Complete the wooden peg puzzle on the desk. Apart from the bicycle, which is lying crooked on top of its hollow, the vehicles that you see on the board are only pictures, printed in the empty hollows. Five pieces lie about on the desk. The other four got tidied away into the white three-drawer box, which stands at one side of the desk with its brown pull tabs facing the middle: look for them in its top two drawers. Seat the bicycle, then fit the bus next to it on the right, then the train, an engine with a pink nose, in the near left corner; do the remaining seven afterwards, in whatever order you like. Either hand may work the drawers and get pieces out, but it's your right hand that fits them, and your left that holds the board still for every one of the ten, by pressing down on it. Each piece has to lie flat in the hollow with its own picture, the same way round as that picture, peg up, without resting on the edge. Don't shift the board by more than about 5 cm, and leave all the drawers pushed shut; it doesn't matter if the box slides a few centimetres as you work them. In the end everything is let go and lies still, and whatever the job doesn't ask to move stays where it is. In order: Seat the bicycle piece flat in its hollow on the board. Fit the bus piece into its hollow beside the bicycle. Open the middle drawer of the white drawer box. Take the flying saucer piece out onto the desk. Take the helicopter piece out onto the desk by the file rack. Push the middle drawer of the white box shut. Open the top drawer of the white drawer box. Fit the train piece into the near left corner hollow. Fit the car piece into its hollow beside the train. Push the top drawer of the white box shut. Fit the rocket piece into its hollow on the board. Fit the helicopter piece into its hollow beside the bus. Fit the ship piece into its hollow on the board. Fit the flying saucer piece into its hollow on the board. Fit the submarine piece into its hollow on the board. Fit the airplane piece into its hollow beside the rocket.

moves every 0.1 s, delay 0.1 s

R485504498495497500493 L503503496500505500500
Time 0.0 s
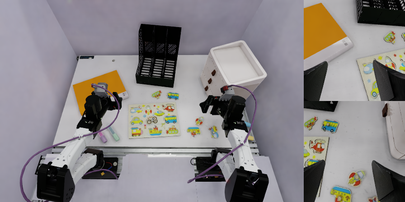C560 R568706363471543586594530517083 L444700372524531592596482481082

R470507497490493499493 L506507493500511501500
R461509496487491499494 L508509490500515501500
R459504498486491498492 L510510488500518501500
R462498501488493497492 L513508487502521501500
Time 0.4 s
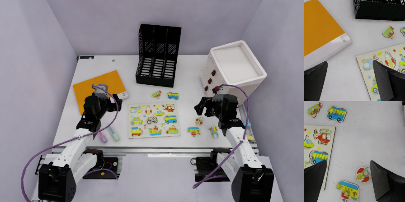C560 R561711360464551579592532521076 L444703370529533590595481476082

R464496502489494497495 L514507487502521501500
R463498501489494495493 L516507486503522501488
R462500500488494494493 L517506486504523501488
R465499501490494494495 L516505487504522501491
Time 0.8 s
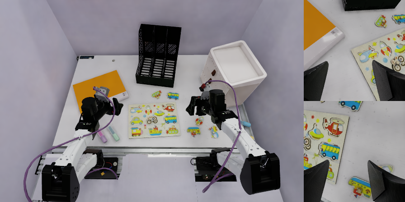C560 R547714359458564564591531528065 L446707366544535583590481460075

R464499502490493493493 L515506487504522501487
R463500501489493492493 L515506487504523501487
R465499502491493493495 L514505488504522501491
R463500500491492492493 L515507487504523501487
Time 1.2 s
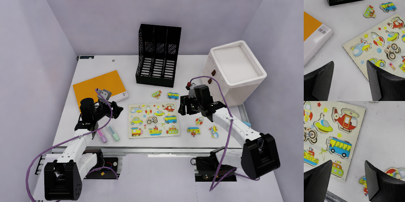C560 R536716358458574553590529532057 L449710363556535575583481447059

R463501499491491490494 L515508485504524501488
R466499500492492491495 L514506486504522500491
R463500499492491490494 L514507484504522500487
R464502497491490488494 L515508482503524500487
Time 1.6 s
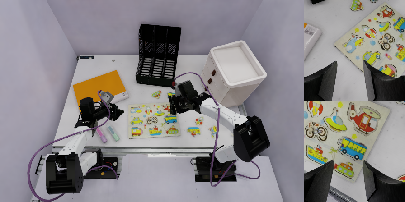C560 R523718357459583538588524541050 L452714360570535563571482431045

R469501497493491489495 L513507484502521500491
R466502496493490488493 L513508483502522500487
R467504494493489486494 L513505484503524499488
R471501497494490488500 L511500488504521499491
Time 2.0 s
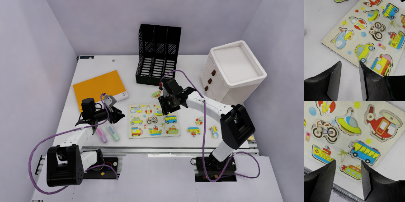C560 R512721356465590526585519548042 L455719355579537549558482420027

R468503495495488487494 L511500488505522498487
R470504493494487484494 L512500485505523498488
R475501495496488486495 L511499487504520498491
R473504494496486486494 L512500486503521497500
